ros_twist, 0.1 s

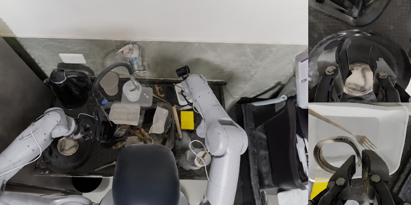R 632 -225 110, 42 -11 -90, 33 -91 26, 8. L 350 305 134, 9 -23 -97, -92 -40 1, 24. Camera 59 -27 1173, 42 1 -91, 3 -100 0

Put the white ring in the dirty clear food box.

right_twist: {linear: {x: 0.004, y: 0.001, z: -0.131}, angular: {x: 0.00, y: 0.03, z: 0.00}}
right_gripper: {position: 0.000}
left_twist: {linear: {x: 0.000, y: 0.000, z: 0.000}, angular: {x: 0.00, y: 0.00, z: 0.00}}
left_gripper: {position: 0.025}
